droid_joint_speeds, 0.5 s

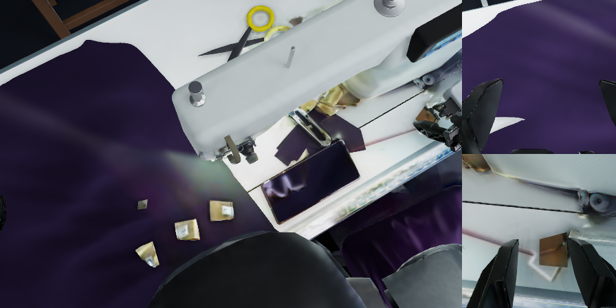R joints 13 -46 -29 21 21 16 54, 162 -399 31, 63 13 -76, 15 -99 -4, 41. L joints -29 46 20 7 -10 51 -49, 347 294 107, 74 -28 -61, -33 -94 4, 82. Camera 108 4 723, 21 -11 -97, -47 -88 0

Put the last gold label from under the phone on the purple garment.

[0.00, 0.00, -0.01, 0.01, 0.00, -0.02, 0.01, 0.49, 0.00, 0.00, 0.00, 0.00, 0.00, 0.00, 0.00, 0.00]
